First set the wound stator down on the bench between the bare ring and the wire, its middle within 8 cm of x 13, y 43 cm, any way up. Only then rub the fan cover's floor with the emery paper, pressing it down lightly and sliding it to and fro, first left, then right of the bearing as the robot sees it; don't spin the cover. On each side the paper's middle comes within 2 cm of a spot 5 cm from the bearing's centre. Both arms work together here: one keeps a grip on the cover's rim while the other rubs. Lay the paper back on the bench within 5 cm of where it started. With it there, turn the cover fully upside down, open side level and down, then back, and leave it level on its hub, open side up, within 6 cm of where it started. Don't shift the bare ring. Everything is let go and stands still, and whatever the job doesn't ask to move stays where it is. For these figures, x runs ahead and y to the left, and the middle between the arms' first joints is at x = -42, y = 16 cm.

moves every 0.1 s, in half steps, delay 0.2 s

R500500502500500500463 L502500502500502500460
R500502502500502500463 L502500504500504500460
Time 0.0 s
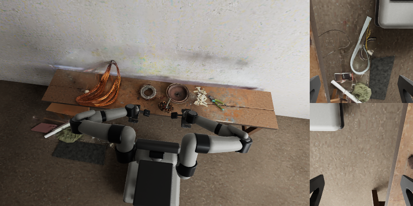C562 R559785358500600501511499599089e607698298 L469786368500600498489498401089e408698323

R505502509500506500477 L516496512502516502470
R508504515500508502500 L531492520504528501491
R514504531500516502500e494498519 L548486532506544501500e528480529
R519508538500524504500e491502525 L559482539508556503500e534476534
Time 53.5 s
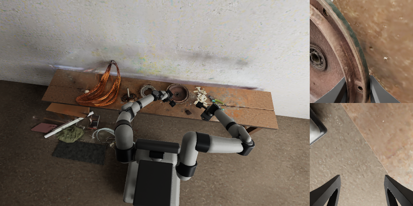C562 R601794371494600506567499575051e609699296 L539813423538589525426545451024e461735353

L497510506
L493508507
L493506507
L493506507
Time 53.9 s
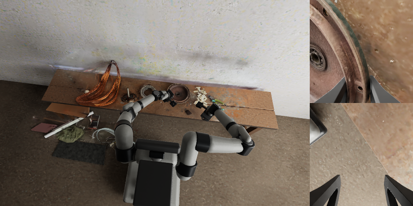C562 R601794371494600506567499575051e609699296 L540813424539588526426547452024e462735353

L491506505
L491506505
L489506505
L491504505
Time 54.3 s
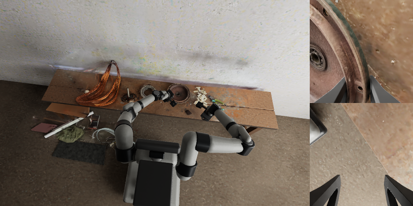C562 R601794371494600506567499575051e609699296 L540813424540588526426547452024e463735353

L495502505
L496502502
L496502502
L496500502
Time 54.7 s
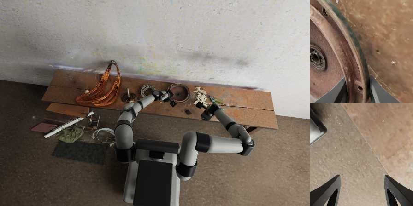C562 R601794371494600506567499575051e609699296 L541814424541588526426548452024e463735352

hold
L498500500500500500515
L498500500500500500515
L498500500500500500514
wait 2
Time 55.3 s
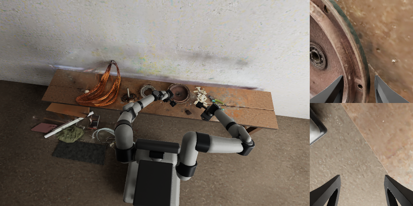C562 R601794371494600506567499575051e609699296 L540814424541587526427548452036e462735352

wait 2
L500498498
L498496498
L491486495500500500508
L491474489500500500508
L482454488500500500505
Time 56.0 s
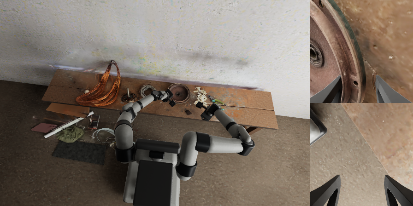C562 R601794371494600506567499575051e609699296 L539814424540588527427548452040e461735352

L470442488
L464434486
L462434485
L470446488
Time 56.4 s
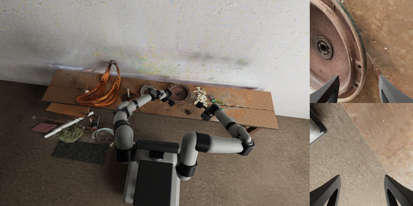C562 R601794371494600506567499575051e609699296 L536804421541587526427549453045e452732352

L475458491
L485478492
L493490493
L499498494
